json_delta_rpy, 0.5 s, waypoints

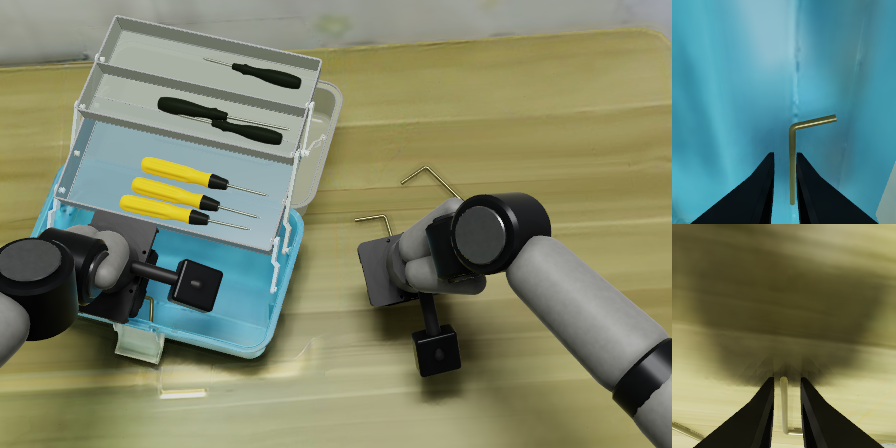R 484 -74 13, 25 5 -97, -20 98 0, 16. L 475 218 25, 8 -1 -100, -95 29 -8, 14. Camera 183 11 879, 38 -2 -92, -4 -100 0

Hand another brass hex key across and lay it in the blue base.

{"right": {"position": {"x": 0.0, "y": 0.0, "z": 16.0}, "rotation": {"roll": 0.0, "pitch": -0.4, "yaw": -0.3}, "grip": 0.00}, "left": {"position": {"x": 0.0, "y": 0.0, "z": 20.0}, "rotation": {"roll": -0.3, "pitch": 0.4, "yaw": 0.1}, "grip": 0.16}}
